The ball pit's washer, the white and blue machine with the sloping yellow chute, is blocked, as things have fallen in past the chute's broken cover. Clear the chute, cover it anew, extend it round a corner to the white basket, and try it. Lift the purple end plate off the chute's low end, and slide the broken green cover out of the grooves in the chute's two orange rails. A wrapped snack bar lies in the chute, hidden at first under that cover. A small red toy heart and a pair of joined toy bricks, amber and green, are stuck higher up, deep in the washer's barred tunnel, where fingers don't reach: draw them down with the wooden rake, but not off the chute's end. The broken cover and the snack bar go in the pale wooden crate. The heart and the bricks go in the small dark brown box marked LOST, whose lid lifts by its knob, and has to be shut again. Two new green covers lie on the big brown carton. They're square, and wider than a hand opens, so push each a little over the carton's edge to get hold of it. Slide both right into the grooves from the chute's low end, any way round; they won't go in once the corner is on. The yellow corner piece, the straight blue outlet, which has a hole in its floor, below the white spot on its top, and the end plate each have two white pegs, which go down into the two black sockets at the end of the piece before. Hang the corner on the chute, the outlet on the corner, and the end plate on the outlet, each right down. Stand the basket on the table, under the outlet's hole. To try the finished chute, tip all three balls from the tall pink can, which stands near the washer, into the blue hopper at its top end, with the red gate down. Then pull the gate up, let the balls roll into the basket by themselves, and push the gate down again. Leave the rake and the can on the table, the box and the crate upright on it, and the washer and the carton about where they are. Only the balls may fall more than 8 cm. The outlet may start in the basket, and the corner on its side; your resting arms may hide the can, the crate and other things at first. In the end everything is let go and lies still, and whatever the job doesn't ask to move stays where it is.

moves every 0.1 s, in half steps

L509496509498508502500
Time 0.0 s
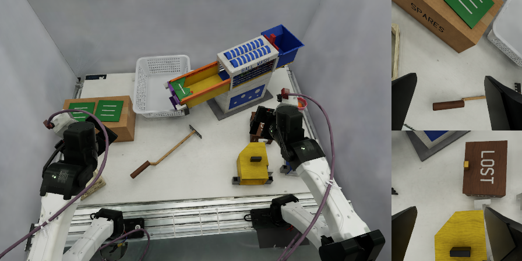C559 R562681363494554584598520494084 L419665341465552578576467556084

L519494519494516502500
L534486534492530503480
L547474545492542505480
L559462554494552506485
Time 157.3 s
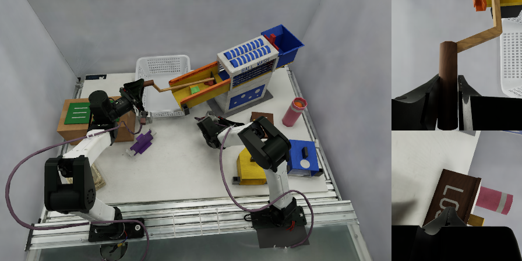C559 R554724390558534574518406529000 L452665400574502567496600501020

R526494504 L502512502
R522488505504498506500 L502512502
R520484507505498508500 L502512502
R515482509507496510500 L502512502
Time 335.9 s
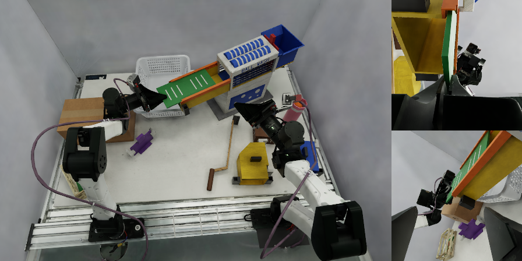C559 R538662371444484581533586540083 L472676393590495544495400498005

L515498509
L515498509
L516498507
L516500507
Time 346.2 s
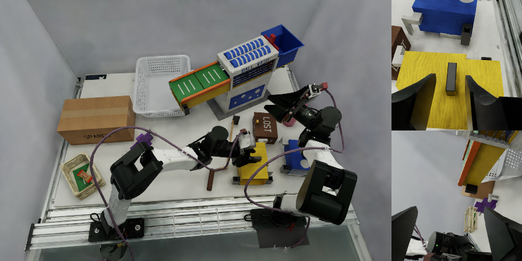C559 R564662376430492571513596523083 L558702341598520503503500400037

L504486496500504494500
L502492494500504496500
L502496494
L501498492
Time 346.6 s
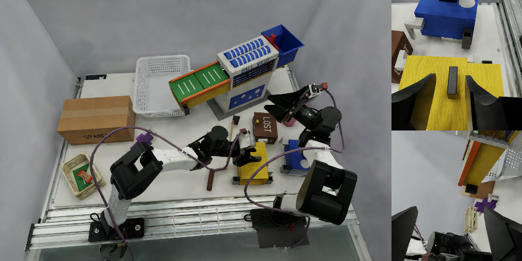C559 R564662376430492571513596523083 L558701342598518503503501400037

L500498494
L501500492
L500500494
L500500494
L498500494
L500500494
L501500492
L501500492
L501500492
L500500494
L500500494
L500500494
L500500494
L500500494
L500500496
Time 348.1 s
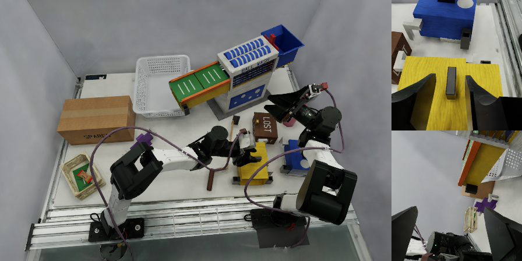C559 R564662376430492571513596523083 L558701341598518502502501400037

hold
hold
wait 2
L510510499
L518520499
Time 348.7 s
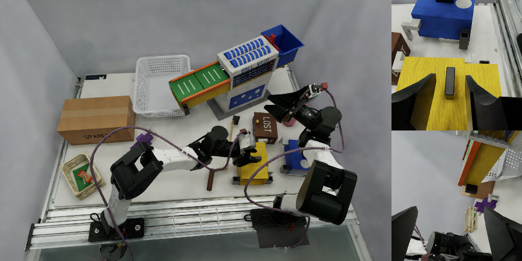C559 R564662376430492571513596523083 L558701341598518501501501400037

L516520501
L516522501
L516516501
L518508503
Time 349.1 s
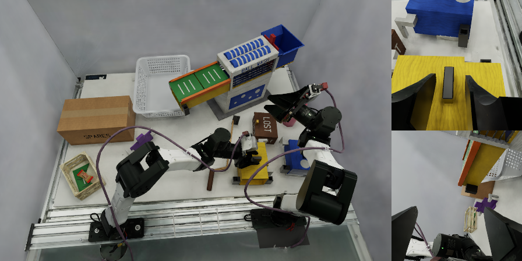C559 R564662376430492571513596523083 L561705341598519500500500400037

L516506503
L514508505
L512508507
L509504509
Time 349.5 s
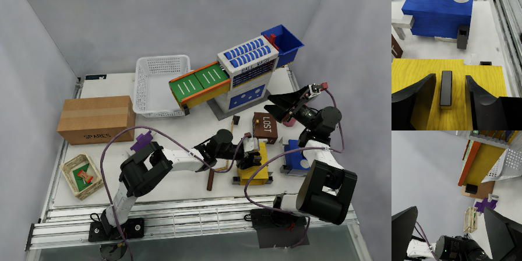C559 R564662376430492571513596523083 L563707340598518499499501400037

L510506507
L510506507
L510502507
L506502506
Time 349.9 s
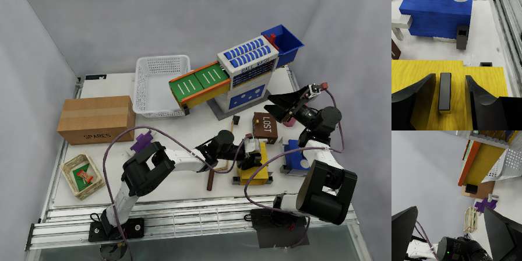C559 R564662376430492571513596523083 L564708340598518498498501400037

L503498508
L501496508
L501496508
L501498508
L499498508
L499500508
L501498508
L499498508
L499500508
L499500508
L499500508
L499500508
L499500508
L500500506
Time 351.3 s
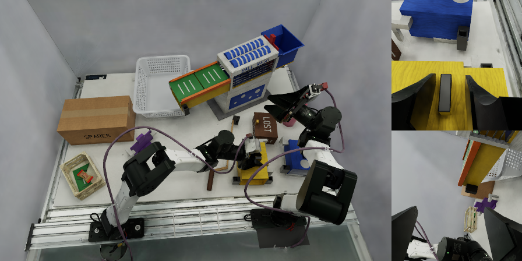C559 R564662376430492571513596523083 L564708340598518499499501400037

L500500506
hold
hold
hold
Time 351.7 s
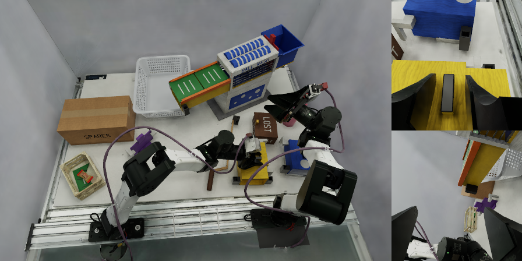C559 R564662376430492571513596523083 L564708341598518501501501400037

hold
L500500498500500498462
L500500500500500498462
L500500500500502500475
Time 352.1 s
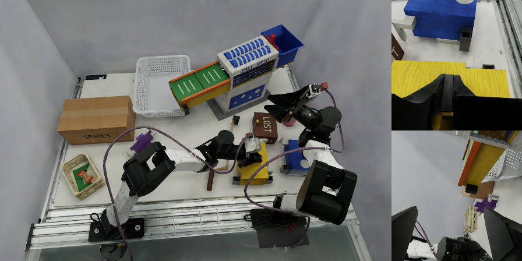C559 R564662376430492571513596523083 L564708341598518501501501400012

L500502498500502500488
L500502498500502500488
L500502498500502500488
hold
L498482498
L496462496
L492440494
L489418491
L466388494500500502490
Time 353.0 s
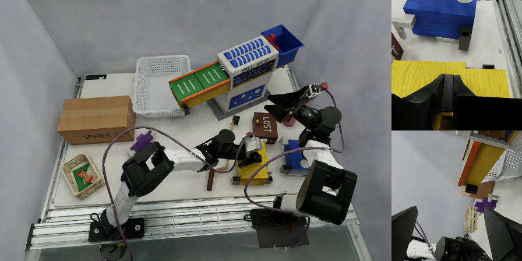C559 R564662376430492571513596523083 L564707341598521501501499400012

L446360499
L456366501
L441374506504500492490
L425400513502500496490
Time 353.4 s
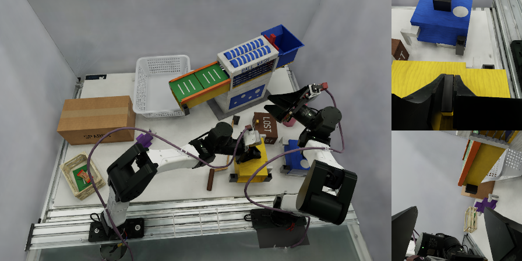C559 R564662376430492571513596523083 L559694340598521502502498400012

L407420514496500502490
L421438507
L416444497496504502490
L413452488496506502490
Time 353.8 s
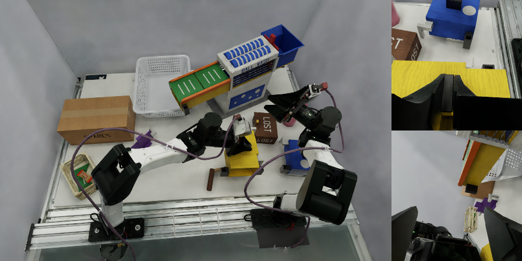C559 R564662376430492571513596523083 L549687343597524504505495400012

L397462485494508506490
L414462491496506504490
L412458490498506500490
L409466482496506500490
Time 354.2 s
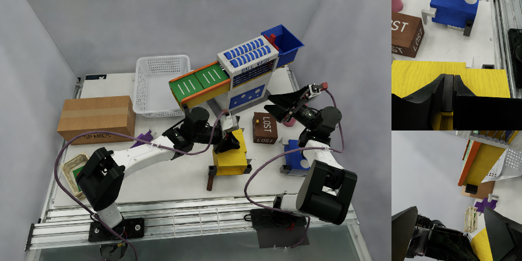C559 R564662376430492571513596523083 L538684344596527505507491401012

L395476475494506504490
L413476478496506502490
L415472479496506500490
L411478474494506500490
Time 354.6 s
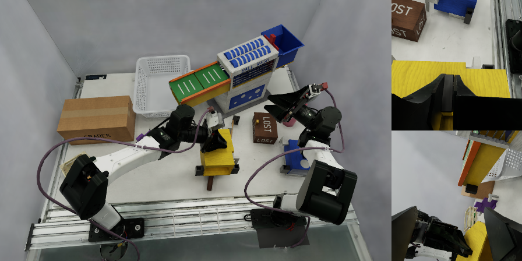C559 R564662376430492571513596523083 L526683344595529505509488401012

L398488469490506501490
L416488473492506501490
L418484469492504499490
L416488465490504499490
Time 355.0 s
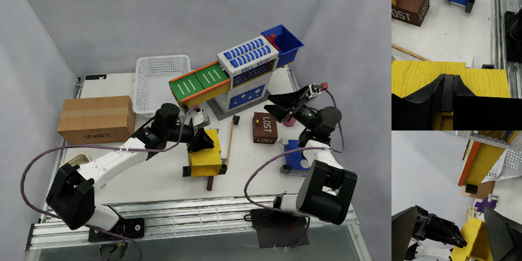C559 R564662376430492571513596523083 L514682344595531507513484402012

L398494462488502499490
L418492467490502499490
L420486469490500497490
L420486469490500497490
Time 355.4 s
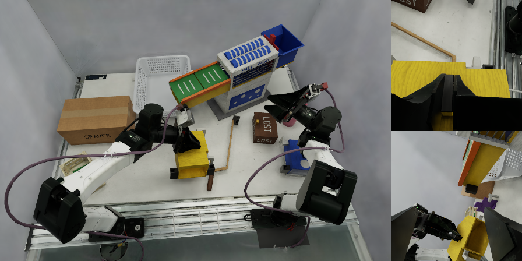C559 R564662376430492571513596523083 L502680343594532511518480404012

L404490470486496497490
L422490471490498497490
L431480482494496496490
L437474490496496494490
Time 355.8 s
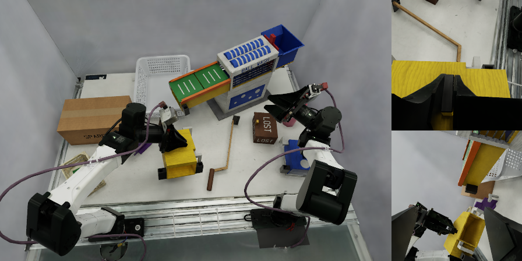C559 R564662376430492571513596523083 L491678344593532518526477406012

L426468505497490492490
L442470502499494492490
L455456509507496490490
L467444520513500489490
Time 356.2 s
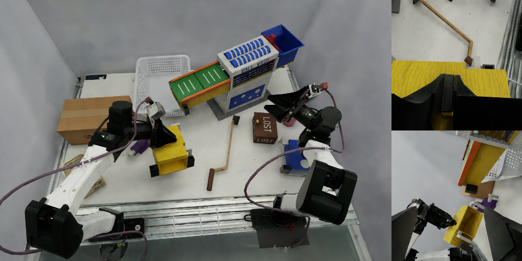C559 R564662376430492571513596523083 L482677349591532526535475410012

L462430538519496487490
L468436532519498487490
L474442538521500487490
L477444545523502487490
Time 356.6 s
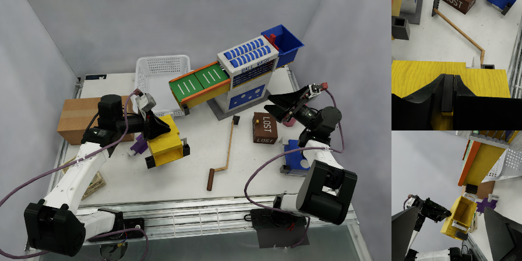C559 R564662376430492571513596523083 L477671356590527534540480411012

L472436562529500488490
L477440549527502490490
L479436551531502490490
L481436553531504490490
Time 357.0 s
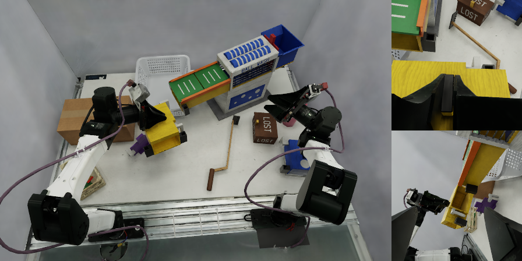C559 R564662376430492571513596523083 L473666366589521540543487411012

L480434561533504490490
L481442551529502490490
L487446541529504492490
L494450534526506494490
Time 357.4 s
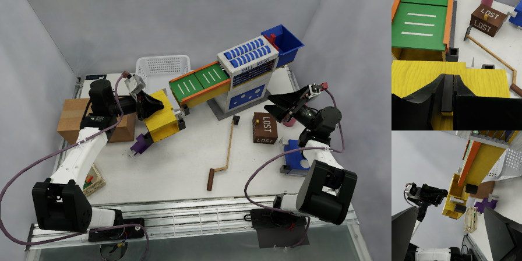C559 R564662376430492571513596523083 L471663375589515544545495411012

L498452534526506494490
L496456532524504496490
L494460524520504495490
L493460516518504497490
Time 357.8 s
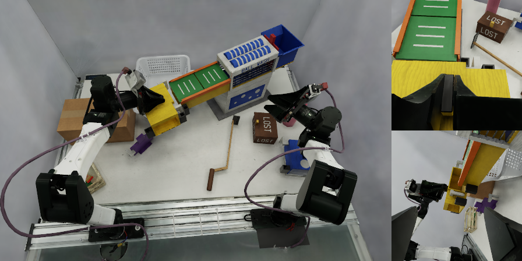C559 R564662376430492571513596523083 L471661380589511544545500411012

L497462512516504497490
L501466508514504497490
L506472506512504497490
L509474509512504497490
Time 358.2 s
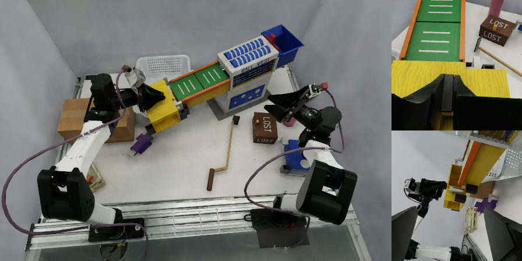C559 R564662376430492571513596523083 L472660383589509545545501411012

L510474507512504499490
L508472503512504499490
L506472500510502499490
L504472498510502499490
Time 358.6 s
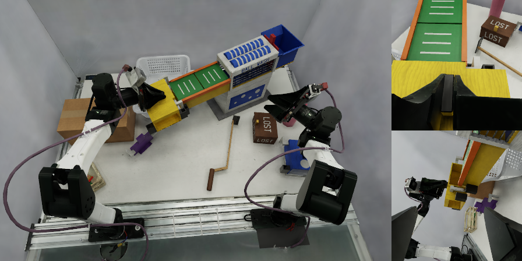C559 R564662376430492571513596523083 L472660384589508545545502411012

L502472498510502499490
L502472498510502499490
L500472498510502499490
L500474498510502499490
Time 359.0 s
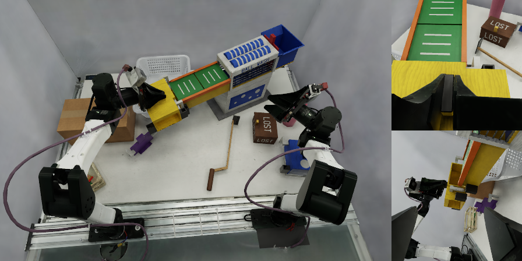C559 R564662376430492571513596523083 L472660384589508545545502411012

L500474498510502499490
L502474498508502499490
L502476498508502499490
L502476496508502501490
L500476498508502501490
L500476498508502501490
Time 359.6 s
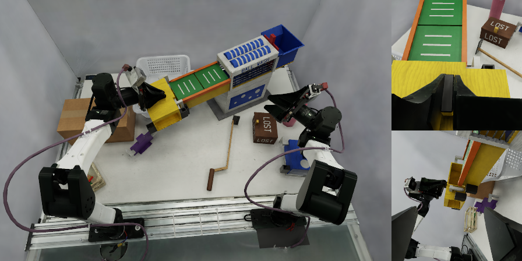C559 R564662376430492571513596523083 L472659384589508545545503411012

L500478498508502501490
L500480496508502501490
L500482496508502501490
L500482496506502500490
L500482496506502500490
L500482496506502500490
L500482496508502501490
L500482496508502501490
L500482496506502500490
L500482496506502500490
L500482496506502500490
L500482496506502500490
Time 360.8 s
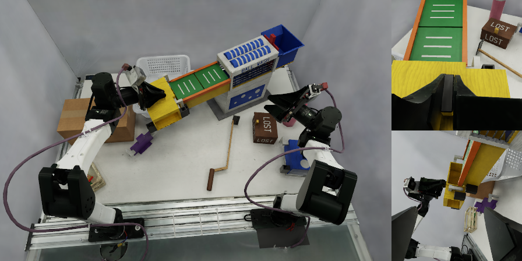C559 R564662376430492571513596523083 L472659384589507545545503411012

L500484496506502500490
L500486496
L500488496
L500490496
L506492498
L510494503502502500490
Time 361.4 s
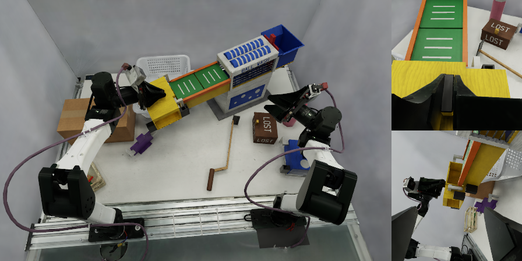C559 R564662376430492571513596523083 L472658384589507545545504411012

L508494504
L510498507
L508502506
L508504506500500500490
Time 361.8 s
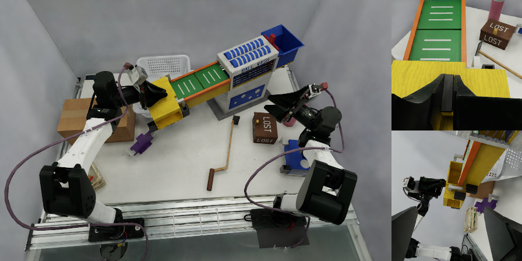C559 R564662376430492571513596523083 L474658384590507544544503410012

L508504506
L506502504
L504498504
L502494502
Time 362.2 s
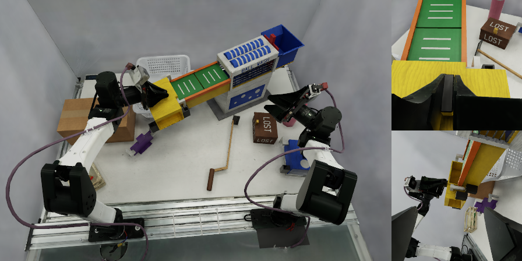C559 R564662376430492571513596523083 L475660385590508544544502410012

L500494502
L500494502
L500494502
L502494502
L500494502
L500494502
L502496502
L500496502
L500496502
L500496502
L500496502
L500496502
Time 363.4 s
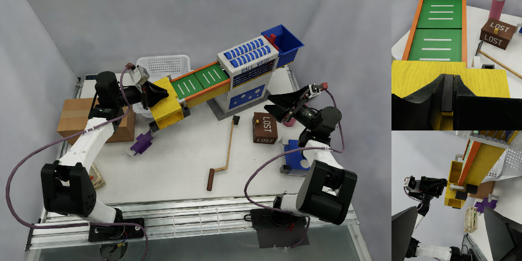C559 R564662376430492571513596523083 L475659385590507544544503410012

L500496502
hold
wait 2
L502504502498500500490
L502508504
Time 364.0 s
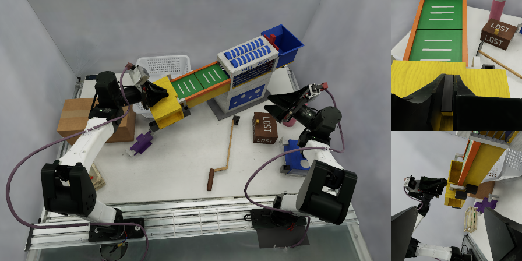C559 R564662376430492571513596523083 L475659385590507544544503410012

L502514506496500500490
L502516506494500500490
L502518506494500500490
L502518506494500500490
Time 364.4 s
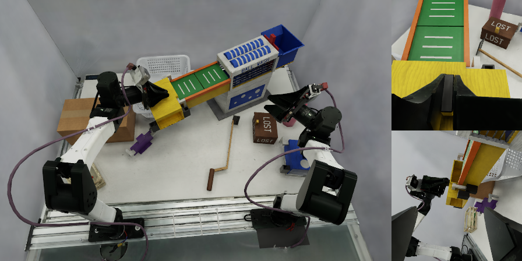C559 R564662376430492571513596523083 L475661386590508544544502410012

L502518506494500500490
L501520508494500502490
L501524510494500502490
L501524510494500502490
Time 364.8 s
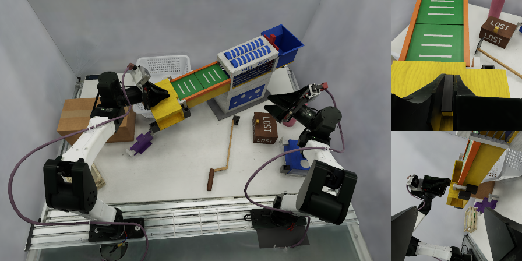C559 R564662376430492571513596523083 L475662386590508543543500410012

L501530508494500502490
L500500500500500500490
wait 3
L500508502
L502516502
L502522502
L502528502
L502536502
L502542502
L502550502
L504554502
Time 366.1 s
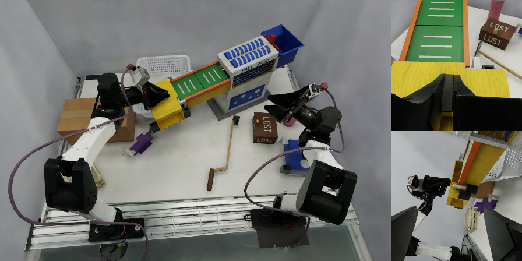C559 R564662376430492571513596523083 L475662386590506543543501410012

L504556502
L504560502
L504566504494500506490
L504566504494500506490
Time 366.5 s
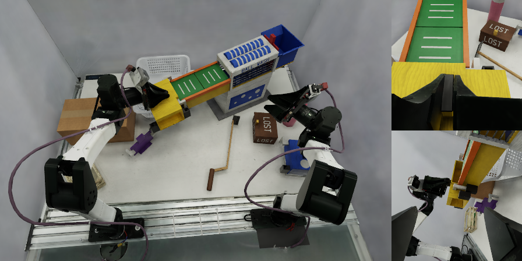C559 R564662376430492571513596523083 L475662386590505543543501410012

L504572504494500506490
L506578504494500506490
L504576504492498505490
L504572506490498505490
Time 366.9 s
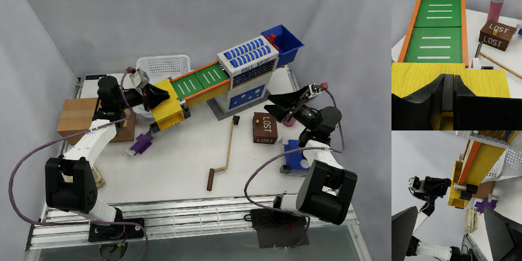C559 R564662376430492571513596523083 L475663386591503542542503409012

L504570506488496507490
L504570506488496507490
L503570508488496507490
L503570508488496507490
L503570508488496507490
L503570508488496507490
L501572508488496505490
L499572508490496503490
L499574508490498501490
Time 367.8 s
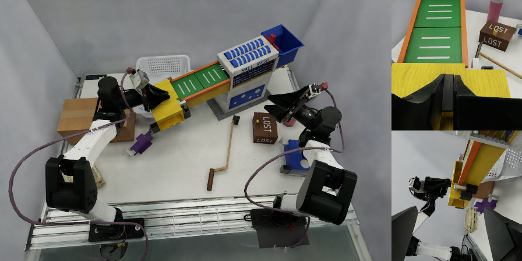C559 R564662376430492571513596523083 L475663386591503542541504409012

L499574510490498499490
L499572510490498499490
L501572510490498499490
L501572510488496501490
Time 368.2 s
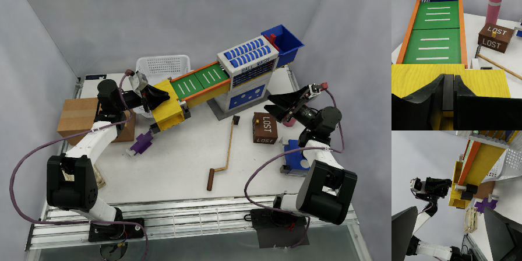C559 R564662376430492571513596523083 L475665386592500540540504408012

L501570512488494503490
L499556508490494503490
L498536502496496502490
L498530502496496502490
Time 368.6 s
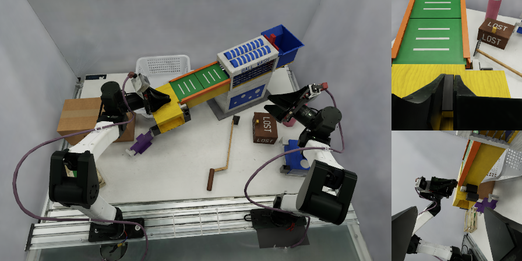C559 R564662376430492571513596523083 L475669387592501540540501408012

L498530502496496502490
L498530502496496502490
L498528502496496502490
L498530502496496502490
L498530502496496502490
L498530502496496502490
L498530502
L498532502498496498490
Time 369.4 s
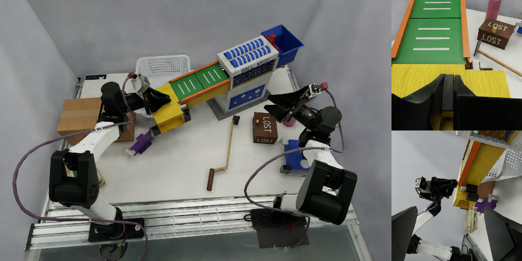C559 R564662376430492571513596523083 L475669387591501540540501409012

L498532502
L500530502498498496490
L500526502
L500526504
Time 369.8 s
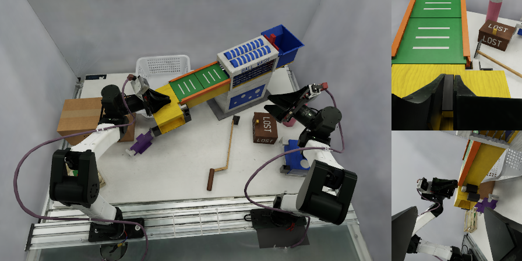C559 R564662376430492571513596523083 L475670387591499541541501409012

L500524504
L500524502
L500524502
L500526504
L500524502
L500526502
L500518502
L500512502
L500506502498500500490
L500502502
L500502502500500500530
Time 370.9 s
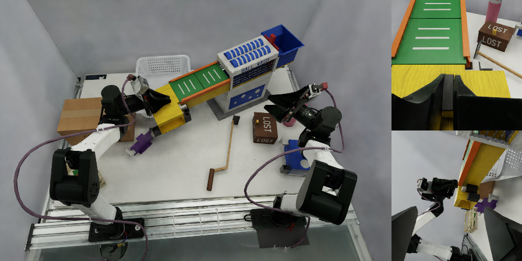C559 R564662376430492571513596523083 L475670387591498540541501409012

L500502502500500500530
L500502502500500500527
L500508500
L500512500492500501500
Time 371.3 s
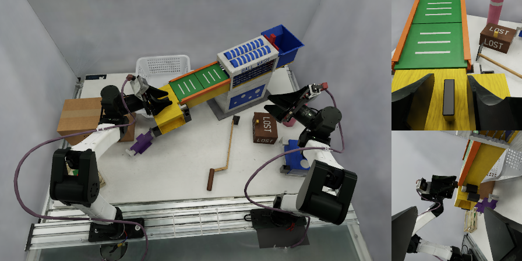C559 R564662376430492571513596523083 L475669387591496540541505409041

L500514500492500501500
L500514500492500501500
L494496498492500501500
L490480495492500501500
L477470489492500501500
L465464478492500501500
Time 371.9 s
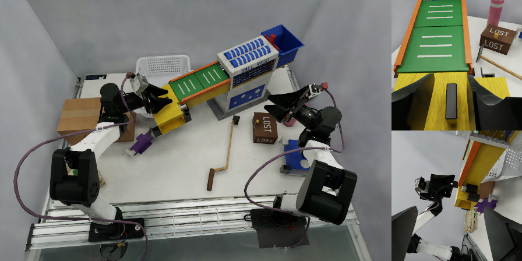C559 R564662376430492571513596523083 L475667387591497541541504409041

L460466471492500501500
L456466471492500501500
L470474474494502502500
L483486477492504501500
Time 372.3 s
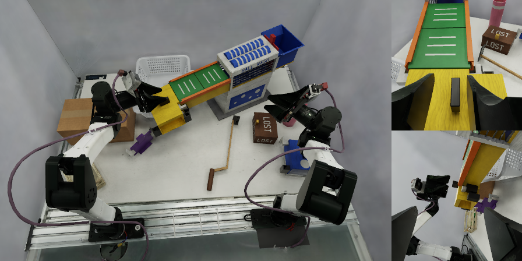C559 R564662376430492571513596523083 L470663386591497542542504409041

L489494481492504501500
L491496483492504499500
L491494483494502500500
L491492485494502500500
